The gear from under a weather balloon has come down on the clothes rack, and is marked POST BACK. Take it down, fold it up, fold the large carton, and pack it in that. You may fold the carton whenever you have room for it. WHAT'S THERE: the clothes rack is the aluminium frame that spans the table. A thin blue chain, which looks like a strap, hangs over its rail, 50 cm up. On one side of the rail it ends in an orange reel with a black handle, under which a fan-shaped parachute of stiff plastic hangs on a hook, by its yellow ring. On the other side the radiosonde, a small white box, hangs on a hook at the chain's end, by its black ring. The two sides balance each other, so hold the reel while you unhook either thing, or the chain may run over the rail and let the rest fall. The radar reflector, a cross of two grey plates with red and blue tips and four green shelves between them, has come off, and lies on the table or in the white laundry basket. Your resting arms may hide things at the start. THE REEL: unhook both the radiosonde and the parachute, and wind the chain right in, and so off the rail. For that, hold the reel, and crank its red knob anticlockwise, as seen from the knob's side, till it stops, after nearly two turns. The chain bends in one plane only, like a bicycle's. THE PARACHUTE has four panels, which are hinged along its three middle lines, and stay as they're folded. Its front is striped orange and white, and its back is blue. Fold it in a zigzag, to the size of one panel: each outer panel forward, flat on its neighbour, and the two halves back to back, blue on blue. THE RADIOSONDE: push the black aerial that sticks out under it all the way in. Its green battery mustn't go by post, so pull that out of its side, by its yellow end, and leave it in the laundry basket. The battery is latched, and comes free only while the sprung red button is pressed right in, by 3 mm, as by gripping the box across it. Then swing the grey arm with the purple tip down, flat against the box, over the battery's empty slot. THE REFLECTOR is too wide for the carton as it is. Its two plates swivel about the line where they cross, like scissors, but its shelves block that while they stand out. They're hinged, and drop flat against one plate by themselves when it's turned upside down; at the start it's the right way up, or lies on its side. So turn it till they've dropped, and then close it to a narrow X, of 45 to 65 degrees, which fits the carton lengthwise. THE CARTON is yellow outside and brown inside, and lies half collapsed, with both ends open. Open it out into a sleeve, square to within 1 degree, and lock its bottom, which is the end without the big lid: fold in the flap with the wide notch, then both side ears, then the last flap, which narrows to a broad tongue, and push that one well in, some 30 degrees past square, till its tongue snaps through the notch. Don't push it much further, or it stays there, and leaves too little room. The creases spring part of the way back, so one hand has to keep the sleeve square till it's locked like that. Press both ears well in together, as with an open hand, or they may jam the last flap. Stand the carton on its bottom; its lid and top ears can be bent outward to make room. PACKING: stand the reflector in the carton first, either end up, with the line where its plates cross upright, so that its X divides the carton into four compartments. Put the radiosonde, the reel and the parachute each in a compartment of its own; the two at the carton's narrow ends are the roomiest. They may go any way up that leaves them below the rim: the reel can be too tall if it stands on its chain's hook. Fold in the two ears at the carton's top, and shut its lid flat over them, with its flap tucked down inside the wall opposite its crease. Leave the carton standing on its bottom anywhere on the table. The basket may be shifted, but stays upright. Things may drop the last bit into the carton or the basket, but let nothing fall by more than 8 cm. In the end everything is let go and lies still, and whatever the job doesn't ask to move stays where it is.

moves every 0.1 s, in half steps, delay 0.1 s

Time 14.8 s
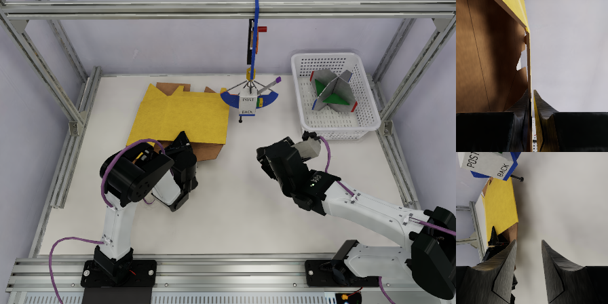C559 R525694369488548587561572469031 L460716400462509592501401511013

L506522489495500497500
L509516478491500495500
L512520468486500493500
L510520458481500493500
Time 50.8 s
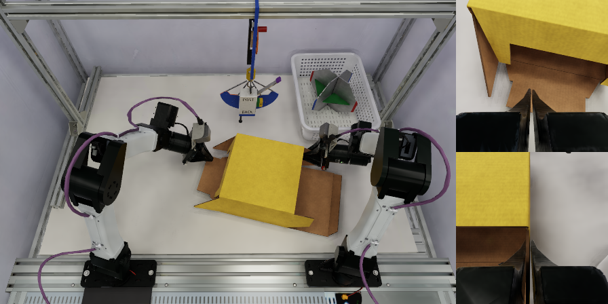C559 R554720381404518523524500597002 L489719378590544498500497400000

R497510496 L486500506503508506500
R497510496 L486500511504508505500
R496510498 L485500512504506505500
R497510496 L489500512504506505500
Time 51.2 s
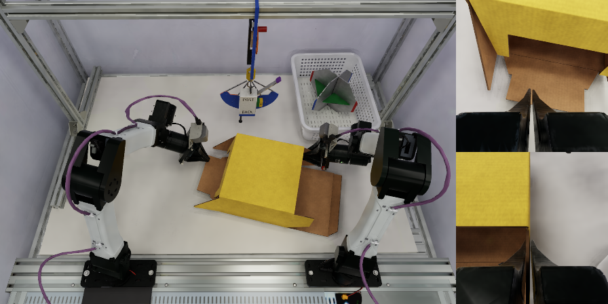C559 R554720381404518523524500597002 L486720378589546496497496400000

R497510496 L494498508505506503500
R497510496 L498496508505504503500
R497510496 L501496507505504503500
R497510496 L502494510506504501500
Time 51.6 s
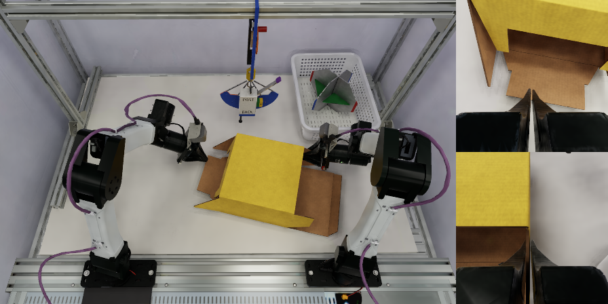C559 R554720381404518523524500597002 L485720378588547495496496400000

R496510498 L502494510506502501500
R497510496 L501494512506502501500
R497510496 L503494513506502501500
R497510496 L503494513506502501500
R497510496 L503494513506502501500
R497510496 L501494512506502501500
R497510496 L501494512506502501500
R497510496 L502496510506502501500
